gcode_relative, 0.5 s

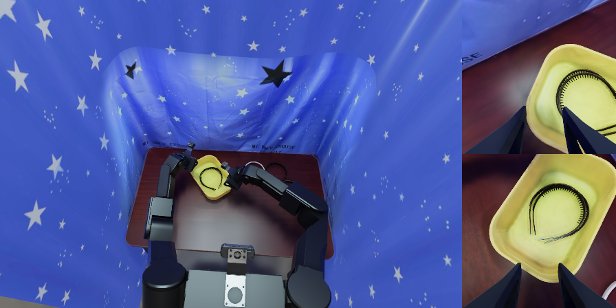R 539 54 120, 19 57 -80, 93 -36 -4, 39. L 644 240 112, 54 -33 -77, -48 -88 5, 39. Camera -105 24 1283, 57 2 -82, 7 -100 3

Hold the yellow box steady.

T1 G91 G1 X-0.4 Y1.3 Z0.5 A0.0 B-0.1 C0.1 S40.4
T2 G91 G1 X-0.2 Y0.7 Z0.3 A0.4 B0.0 C0.2 S40.2
